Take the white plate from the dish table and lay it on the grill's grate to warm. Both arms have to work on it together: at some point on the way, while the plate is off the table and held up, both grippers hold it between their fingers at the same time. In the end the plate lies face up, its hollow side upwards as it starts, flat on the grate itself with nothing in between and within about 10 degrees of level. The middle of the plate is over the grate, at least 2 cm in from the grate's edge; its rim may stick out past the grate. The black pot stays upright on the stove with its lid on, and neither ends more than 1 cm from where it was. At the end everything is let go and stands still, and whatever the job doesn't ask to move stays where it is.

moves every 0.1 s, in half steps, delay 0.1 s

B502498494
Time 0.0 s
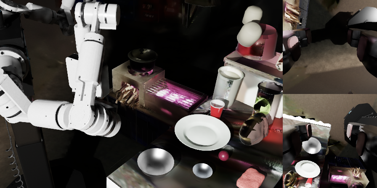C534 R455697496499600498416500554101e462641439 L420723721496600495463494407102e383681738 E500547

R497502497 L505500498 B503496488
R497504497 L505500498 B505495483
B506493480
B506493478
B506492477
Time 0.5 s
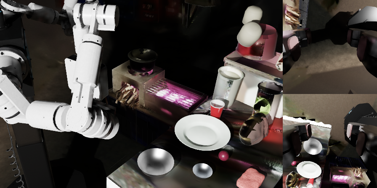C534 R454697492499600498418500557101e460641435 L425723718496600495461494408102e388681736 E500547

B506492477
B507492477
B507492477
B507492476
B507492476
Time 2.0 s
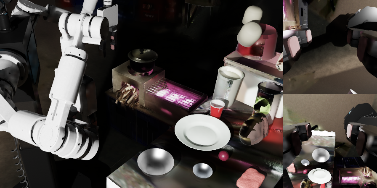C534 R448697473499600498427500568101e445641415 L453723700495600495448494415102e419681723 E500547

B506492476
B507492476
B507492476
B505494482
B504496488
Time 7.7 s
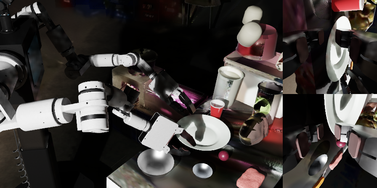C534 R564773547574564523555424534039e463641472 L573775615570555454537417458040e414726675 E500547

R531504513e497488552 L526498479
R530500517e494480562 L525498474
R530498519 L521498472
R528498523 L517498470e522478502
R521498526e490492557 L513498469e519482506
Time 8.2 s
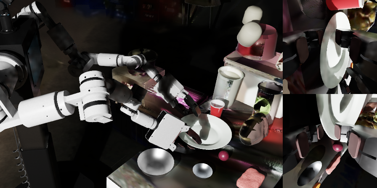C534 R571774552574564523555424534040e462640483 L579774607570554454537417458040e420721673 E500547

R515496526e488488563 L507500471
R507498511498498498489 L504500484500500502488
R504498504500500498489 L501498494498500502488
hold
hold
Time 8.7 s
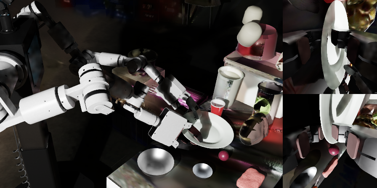C534 R573774556574563523555424534024e461639491 L580774604570555454538417458024e422718673 E500547

hold
hold
hold
hold
hold
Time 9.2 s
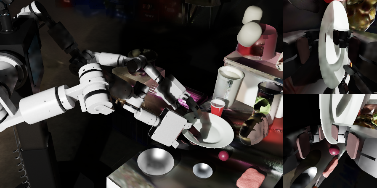C534 R573774556574563523555424534023e461639491 L580774604570555454538417459028e422718673 E500547

hold
hold
hold
hold
hold
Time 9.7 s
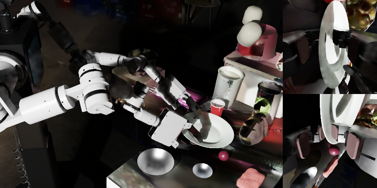C534 R573774555574563523555424534024e461639491 L580774604570555454538417459023e422718673 E500547

hold
hold
hold
hold
hold
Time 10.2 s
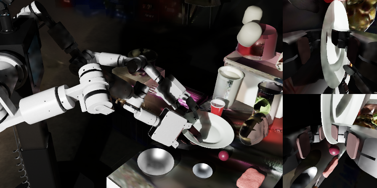C534 R573774555574563523555424534025e461639491 L580774604570555454538417459025e422718673 E500547

hold
hold
hold
hold
hold
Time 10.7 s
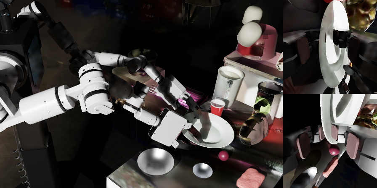C534 R573774555574563523555424534027e461639491 L580774604570555454538417459028e422718673 E500547

hold
hold
hold
hold
hold
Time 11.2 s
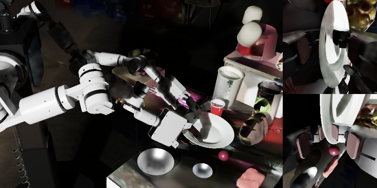C534 R573774555574563523555424534028e461639491 L580774604570555454538417459023e422718673 E500547

hold
hold
hold
hold
hold
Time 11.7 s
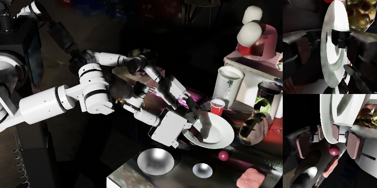C534 R573774555574563523555424534028e461639491 L580774604570555454538417459024e422718673 E500547

hold
hold
hold
hold
hold
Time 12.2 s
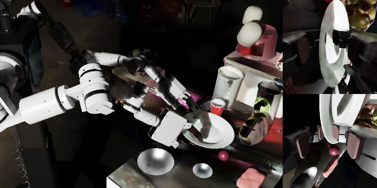C534 R573774555574563523555424534028e461639491 L580774604570555454538417459028e422718673 E500547

hold
hold
hold
R500500500500500500495 L500502500500500500495
R500500500500500500492 L500502500500500500493
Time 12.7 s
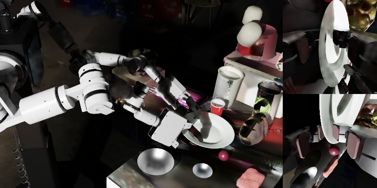C534 R573774556574563523555424534019e461639491 L580775604570555454538417459018e422718673 E500547

R500500500498498500505
hold
hold
hold
hold
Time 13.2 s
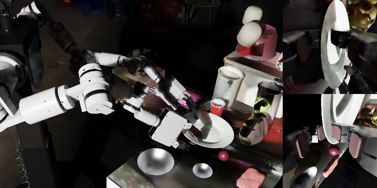C534 R573774555574563523555424535018e460639490 L580775604570555454538417459018e422718673 E500547

hold
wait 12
R498490498 L498490500
R494482495 L494480495
R493466493 L491466491
R489454491e485446505 L489456491
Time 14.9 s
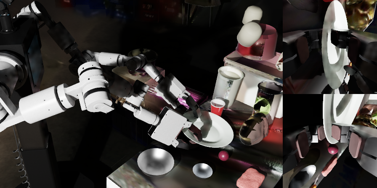C534 R572770555574564523555424535018e459634490 L579771604570555454538417458018e422718673 E500547

R487436489e480432502 L485440488e502500522
R487420489 L481428486e505496527
R485420490500498500500 L477426492502498498500
R485418490500494500500 L474422495502494498500
R488418495500488498500e477436453 L466422499500488500500
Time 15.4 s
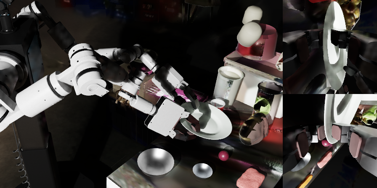C534 R567751553573564525554424537018e454617487 L574751602571555456539417459018e421719675 E500547

R492420497500486498500e475442449 L458428500498484500500e488512497
R489432507502482500500 L451438507500482500500e486516501
R489440513502480500500 L446446515500480500500
R483456524500482500500 L444464520500482500500
R481472530500484498500 L445478525500486500500e481520512
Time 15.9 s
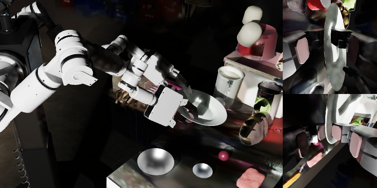C534 R563735555568564537547424545018e448604479 L561735605578555469545417467018e417723672 E500547

R479488528500492498500e497496486 L457490526498492500500e486514535
R477498528500498500500e500500498 L471502531
R486502517 L484504517
R498500504 L496502504
hold
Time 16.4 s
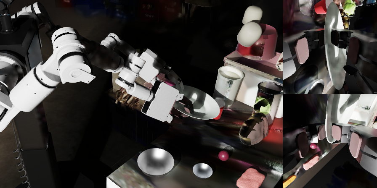C534 R559733561566563540544424547018e447602480 L554734610579555472547417469018e414727676 E500547

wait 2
B502504505
B504508511
B506512516
B507515519
B507516521
B507516522
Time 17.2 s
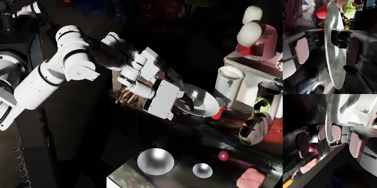C534 R561733569565563541543424548018e450602484 L554734618580555474547417470018e412727680 E500547

B507516523
B508516523
B508516523
B508516523
B507516523
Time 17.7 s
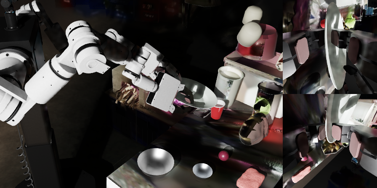C534 R562733584563563545541424550018e456602494 L554734632581555478549417473018e409727687 E500547

B507516523
B507516523
B507516523
B508516524
B508516523
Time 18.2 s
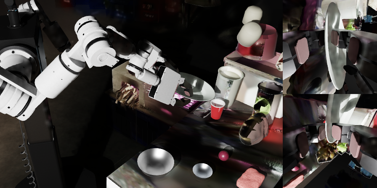C534 R563733599561563548538424552018e461602504 L552734647582555482550417475018e405727695 E500547

B508516524
B507516524
B507516524
B507516523
B507516523
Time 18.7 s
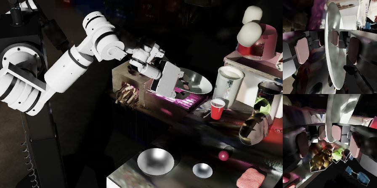C534 R563733614559563551536424554018e466602514 L550734662582555486551417478018e400727702 E500547

B508516523
B508516523
B508516523
B507516524
B507516524
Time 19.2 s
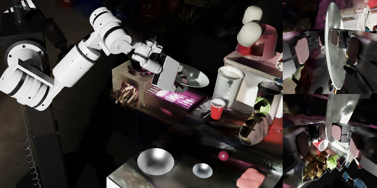C534 R563733629556563553533424556018e471602525 L547734676583555490552417480018e396727709 E500547

B507516523
B508516523
B508516523
B508516523
B507516523
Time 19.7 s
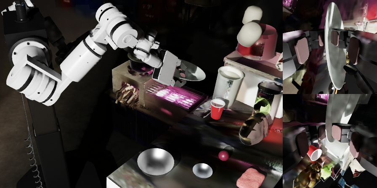C534 R561733644553563556530424557018e475602535 L543734690583555494553417483018e391727716 E500547

B507516523
B510512521
B514508519
B517504517
B519502515
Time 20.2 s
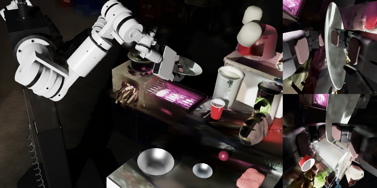C534 R561733658551563558528424559018e479602545 L541734703584555498554417485018e387727721 E500547

B519501514
B519501514
B519501514
B519501514
B519501514
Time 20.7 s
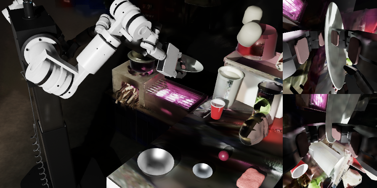C534 R565733666549563560526424559018e486602551 L543734711584555500554417487018e389727724 E500547

B519502513
B519502513
B519502513
B520501514
B520501514
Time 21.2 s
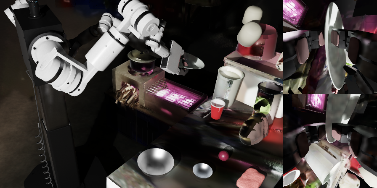C534 R568733674547563561524424560018e493602556 L545734718584555503555417488018e391727727 E500547

B520501514
B519501513
B519501513
B519501513
B519501513
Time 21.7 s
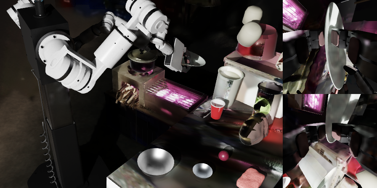C534 R572733683545563563522424561018e501602563 L548734726584555505555417490018e393727731 E500547

B519502514
B519502514
B519502513
B520501513
B520501513
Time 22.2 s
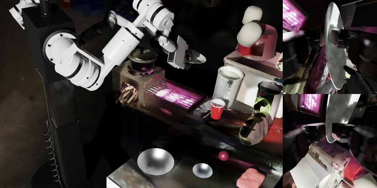C534 R575733691544563564521424561018e507602570 L550734734583555508555417491018e395727734 E500547

B520501514
B519501514
B519501514
B519501514
B519501513
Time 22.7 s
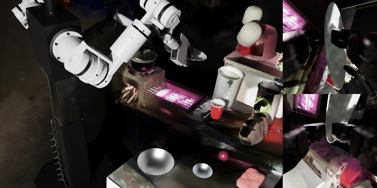C534 R579733700542563565519424562018e514602576 L552734742583555510555417493018e397727737 E500547

B519501513
B519501513
B519501513
B520502513
B520502513
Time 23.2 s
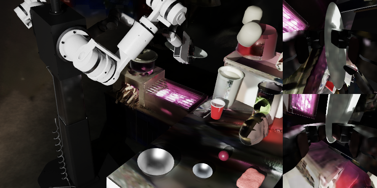C534 R581733708540563566517424562018e520602583 L554734749583555512556417495018e399727741 E500547

B520502514
B520501514
B519501514
B519501514
B519501513
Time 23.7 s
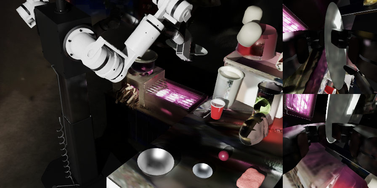C534 R584733717538563568515424563018e527602590 L555734758582555515556417496018e401727744 E500547

B519501513
B519501513
B519501513
B520501513
B520501514
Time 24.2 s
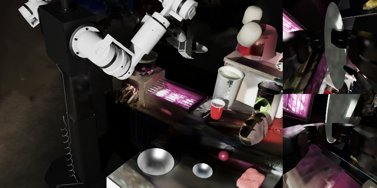C534 R586733726536563569513424563018e533602597 L556734765582555517556417498018e402727748 E500547

B520501514
B520501514
B519501514
B519501513
B519501513
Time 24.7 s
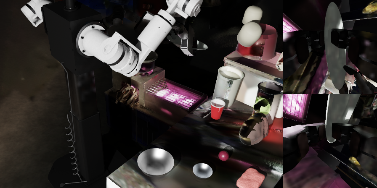C534 R588733735534563570512424564018e538602605 L557734773581555520556417499018e404727751 E500547

B519501513
B519502514
B519502514
B520501514
B520501514
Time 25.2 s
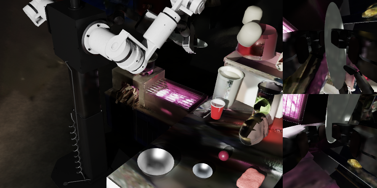C534 R590733744532563571510424564018e544602612 L558734781581555522556417501018e405727755 E500547

B520501513
B515501510
B509501507
hold
hold
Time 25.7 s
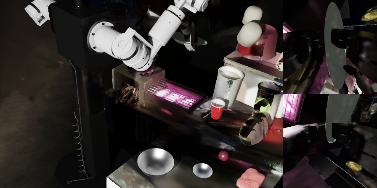C534 R591733751530563571508424564018e548603618 L558734787580555524556417502018e406727758 E500547

hold
hold
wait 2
R493518499 L493518499
R486536498 L486536498500498500500
R474556499500496503500 L477558493
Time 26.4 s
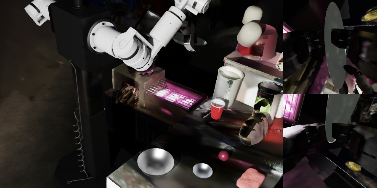C534 R590737751531563571508424564018e552607618 L556737788580555524556417503018e402729756 E500547

R472570499 L473570492501496501500e451534491
R477584496497496503500 L471586490501494501500e445536483
R476594497497494503500 L470596489499494501500
R484594497496492502500e541588499 L473598489499492501500
R484598497494492503500 L477598487499492501500
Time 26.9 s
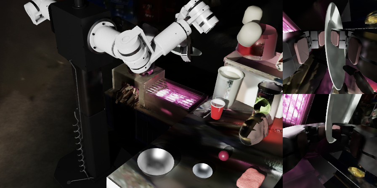C534 R584758751525565572504425566018e564626617 L549758786579554529555417505018e391738750 E500547

R492588500497494500500 L478596486499492501500
R493584499499494501500 L481586488499492501500
R493578499497494503500e504554514 L485580489499494501500e470516473
R496572499496494502500e489536527 L487576491499494501500e475512480
R497568500497494500500 L488572492499494501500
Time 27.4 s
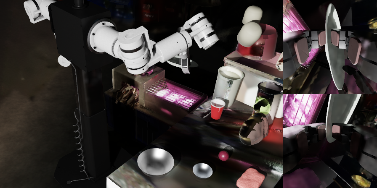C534 R583779751520567571502427568018e568643620 L546779784577554534555417510018e382745740 E500547

R497564500497496500500 L490566493
R497564497496494499500 L491566492501496501500
R497562500497492497500 L491562495
R499562504 L495564493500496500500e496550502
R501564501500498500500 L496564496e497550506
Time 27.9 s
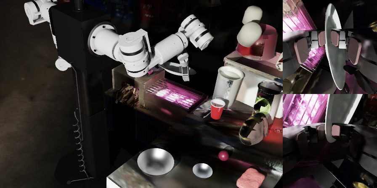C534 R582796752518569570499429570018e562651629 L543796782575555538554417512018e379752735 E500547

R500564500 L496566496
R499560501497498500500 L497564497500498500500
R500538500503496500500 L499540499
R501538501 L499540499e501548517
R499558499 L500554500e498548520
